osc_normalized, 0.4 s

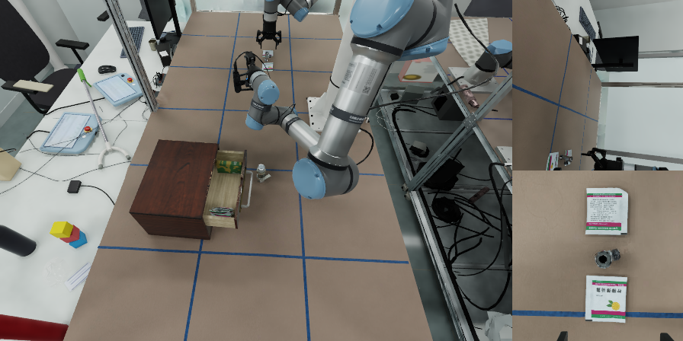R 359 -428 128, 0 1 -100, -100 2 0, 88. L 458 68 326, 31 -91 -26, 8 -25 97, 88. Camera 383 1111 1008, 2 -58 -82, -100 -4 0

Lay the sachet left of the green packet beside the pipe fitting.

done
